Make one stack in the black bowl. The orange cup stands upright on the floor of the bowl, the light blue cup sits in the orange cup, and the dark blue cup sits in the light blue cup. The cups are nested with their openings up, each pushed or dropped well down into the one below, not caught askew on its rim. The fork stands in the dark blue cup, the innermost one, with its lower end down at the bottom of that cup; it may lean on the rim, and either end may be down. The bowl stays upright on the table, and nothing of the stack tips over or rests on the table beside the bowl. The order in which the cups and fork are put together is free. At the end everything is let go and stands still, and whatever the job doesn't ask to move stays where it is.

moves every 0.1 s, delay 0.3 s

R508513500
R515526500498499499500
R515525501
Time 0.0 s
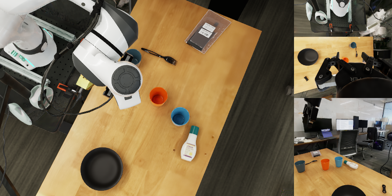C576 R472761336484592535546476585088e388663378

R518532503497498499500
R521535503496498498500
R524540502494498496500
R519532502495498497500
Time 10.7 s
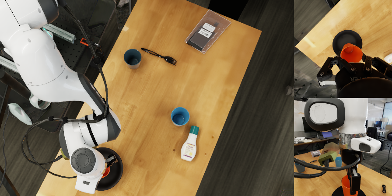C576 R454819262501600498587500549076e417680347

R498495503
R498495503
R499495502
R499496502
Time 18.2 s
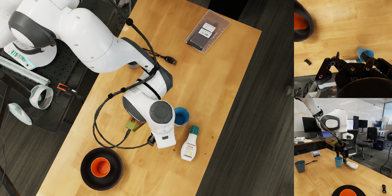C576 R513825301503600501551498586089e436688356

R523504517499497504500
R519505514498499505500
R516505511498499505500
R514506510498500505500
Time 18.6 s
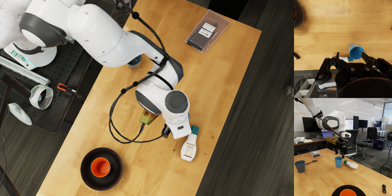C576 R524825309504600502543497590089e439691358

R512507509498501504500
R509508507498502504500
R506507506498502504500
R504508505498502504500
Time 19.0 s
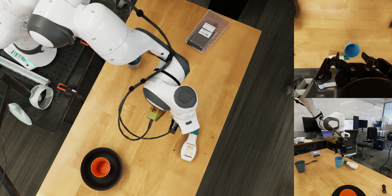C576 R530826312503600502541497591089e442693359

R502508504498502504500
R501509503498502504500
R500509503498502504500
R500507502498502504500
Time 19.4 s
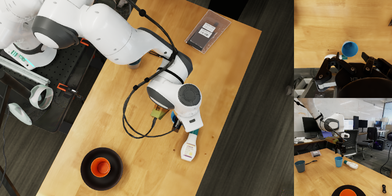C576 R533828314503600502541497591089e444695360

R499505501498502504500
R498502501498502504500
R497501501498501504500
R497501501498501504500
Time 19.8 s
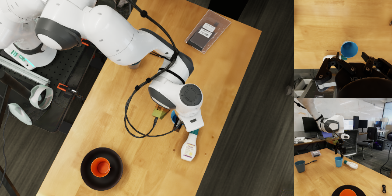C576 R534830315503600502541497591089e446697359

R496501501498501504500
R497501501499502503500
R497500500
R498500499
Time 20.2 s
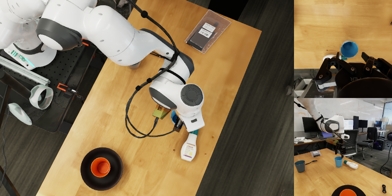C576 R534830315502600501541498591089e446698359

R498500498
hold
hold
hold
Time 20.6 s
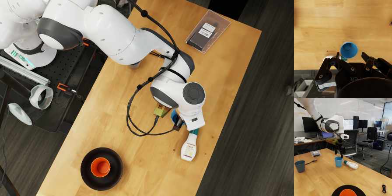C576 R533830315500600501542499591089e446698360

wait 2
R499508500
R498516500
R499521500
R500524499
R503521498
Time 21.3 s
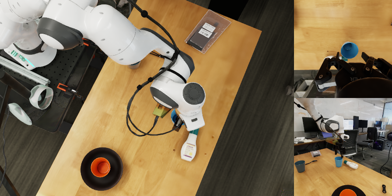C576 R533831315499600500543500590089e447698360

R505517498
R506512498
R506509499
R506505499499500497460
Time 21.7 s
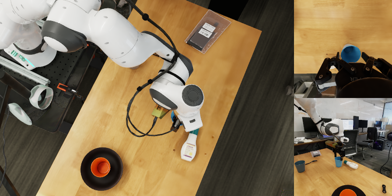C576 R531837315498600501543500591089e448701359

R505503499500500497460
R505502499500500497460
R504501500500500498460
R504501500500500498460
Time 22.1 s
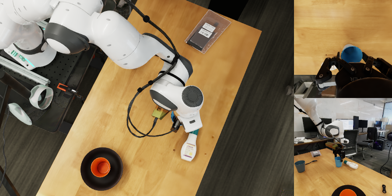C576 R531840315498600500542501591081e449703359

R504501500500500498460
R504501500
R503501500
R502501501
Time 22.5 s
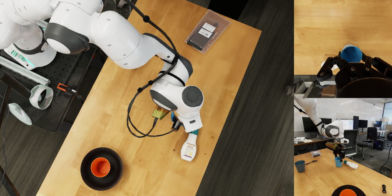C576 R532840315498600500542501591076e449703359

R501501501
R501492502
R500482502
R495463498
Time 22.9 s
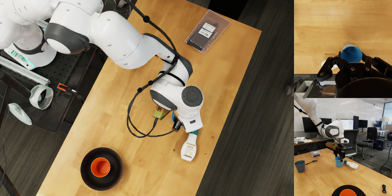C576 R532840315499600499542501591076e449703359

R489446496501501500490
R470438486501506500490
R450437477501510501490
R450454483502509502490
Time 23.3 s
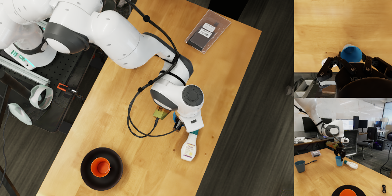C576 R534837314501600499542501591076e448701359

R446469485503509502490
R447480489503509502490
R445486487502510502490
R455488490502508502490
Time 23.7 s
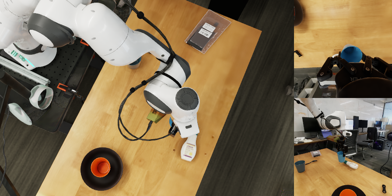C576 R528823306502600498549501587076e442693359

R456487488501509501490
R456485486501510500490
R452485483501511500490
R458485487501509499490
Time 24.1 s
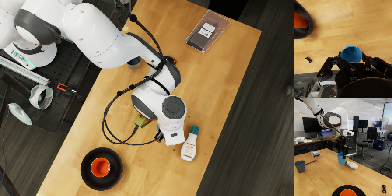C576 R516821300500600499556501583076e437688358

R457485487501509499490
R456485487501510499490
R453485485501511499490
R460486489501509499490
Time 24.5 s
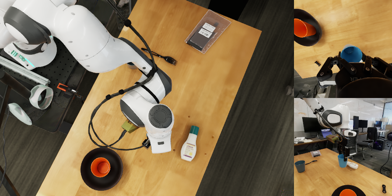C576 R506819293499600499563501578076e433685357

R459486488501509499490
R459485487501510499490
R455485485501511499490
R462486489501509499490
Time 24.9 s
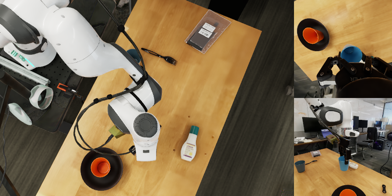C576 R495818287499600499569501572076e429682356

R460486488501509499490
R459486487501509499490
R456486485501510499490
R463487490501509499490
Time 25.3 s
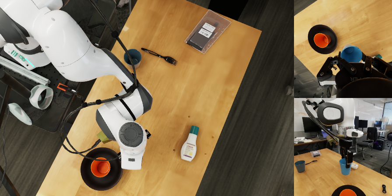C576 R485816280499600499576501565076e425680354

R462487490501509499490
R461487489501509499490
R465487491502508499490
R464488490502507498490
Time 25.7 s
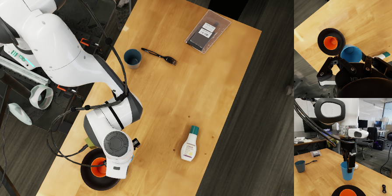C576 R475814273499600499581502559076e422679353

R467490492502506498490
R471491496502504499490
R474493498
R478494500
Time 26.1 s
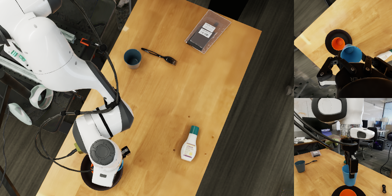C576 R466813267499600498586502552076e419678351

R480495502
R482495502
R484495503
R485496502
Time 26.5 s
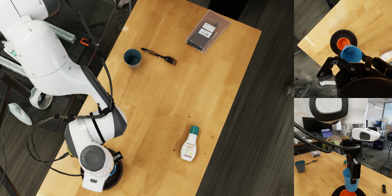C576 R460813263499600498587502548076e418678350

R485497502
R485497502
R487497503
R490497504
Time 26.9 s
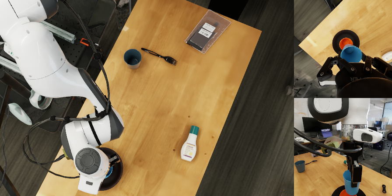C576 R457813262499600499587502548076e417678349

R492497505
R493497505
R494496505
R496495504
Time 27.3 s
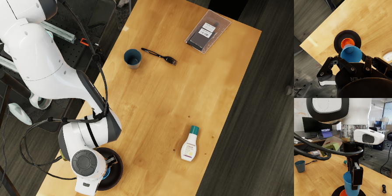C576 R455814261499600499587502549076e416678349

R498495504
R499496503
R500497503
hold
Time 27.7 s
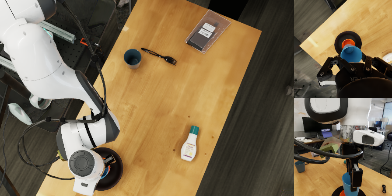C576 R453814262499600500587501550076e416678349

hold
hold
hold
hold
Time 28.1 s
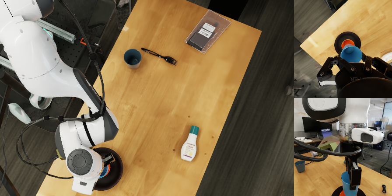C576 R453812262500600500587500550076e415677350

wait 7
R501501499
R501501499
R501501499
R501501498
R501501498
R499511500
R497521501
R498532501
R498540499
R498540497
R498536496
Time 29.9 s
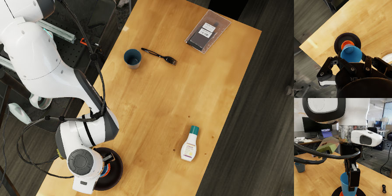C576 R453815264499600501587500549076e416678349

R498528494
R500521493
R501514493
R501511493
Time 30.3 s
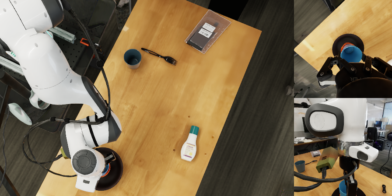C576 R452826265498600502587501549076e420682345

R501509493
R500508493
R500506494498500498514
R500504494498500498512
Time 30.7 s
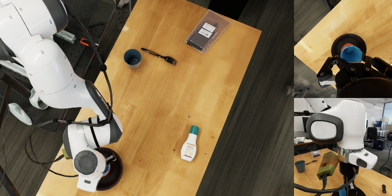C576 R452830265498600502587501549076e422685343

R500502494498500498512
R500501494498500498506
R500501494
R499501496
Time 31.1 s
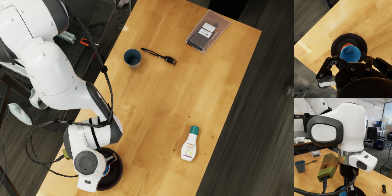C576 R452832265498600502587500549085e422686342

R499501498
hold
hold
hold
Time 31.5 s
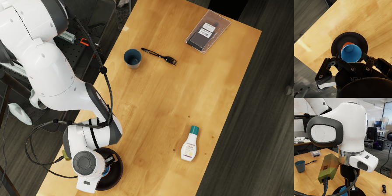C576 R452832263500600500587500549088e422686342

hold
R499486501
R499471502
R503457516500498500500
R506446532501496501500
R508456549501493502500
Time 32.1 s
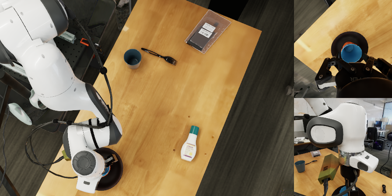C576 R452832263500600500587500549088e421685342

R508470560502491502500
R506484565502490502500
R499492551501493502500
R500496547500493502500
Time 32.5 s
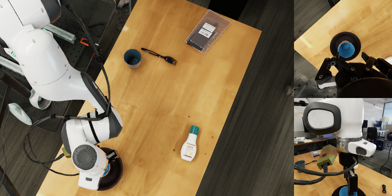C576 R456821267502600499584499554088e418680348

R502496546499491502500
R505496551499489501500
R504495542499491501500
R505495544499491500500
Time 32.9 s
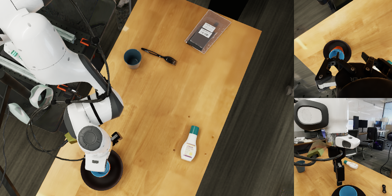C576 R459820281501600501578499563088e415675355

R505494545499490500500
R506495549499488500500
R504494541500491500500
R504494542500490500500
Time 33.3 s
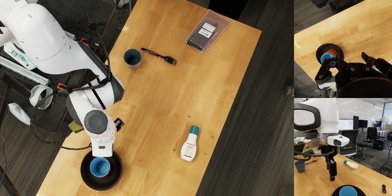C576 R462821293500600501571499571088e414673359

R504495543499489501500
R506496548499487501500
R504495540499490500500
R505495542499490500500
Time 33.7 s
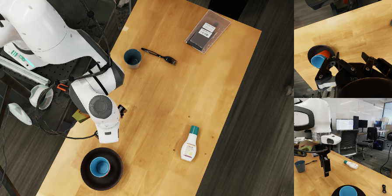C576 R465822304500600501563499578088e412671362

R505495543499489500500
R506496548499488500500
R504495540499491500500
R504495541499491500500
